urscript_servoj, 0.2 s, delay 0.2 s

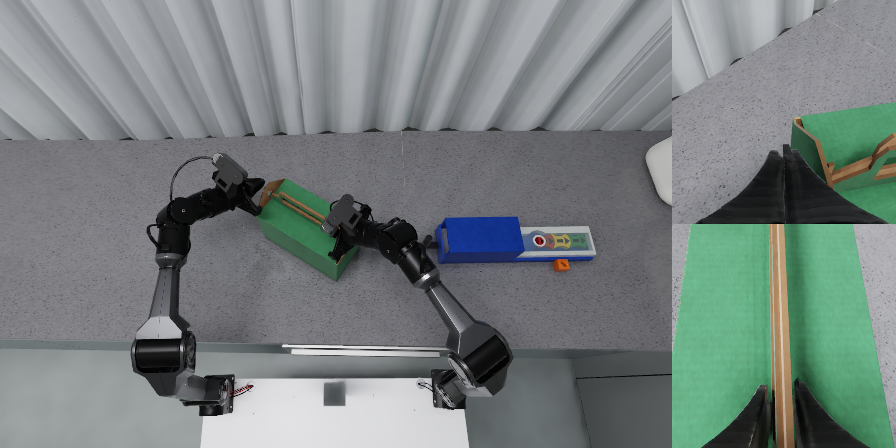R joints 35 93 -93 18 54 -25, 349 -9 175, 39 53 -76, 82 -57 2, 11. L joints -1 97 -93 -48 52 60, 459 167 208, 61 -57 -55, -69 -73 -1, 0. Camera -1 -4 1056, 38 -1 -92, -3 -100 0
servoj([0.6120, 1.6268, -1.6227, 0.3152, 0.9399, -0.4441]) # right
rq_move(227) # right
servoj([-0.0097, 1.6956, -1.6183, -0.8405, 0.9152, 1.0492]) # left
rq_move(255) # left

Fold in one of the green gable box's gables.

servoj([0.5924, 1.6285, -1.6005, 0.3585, 0.9529, -0.4877]) # right
rq_move(229) # right
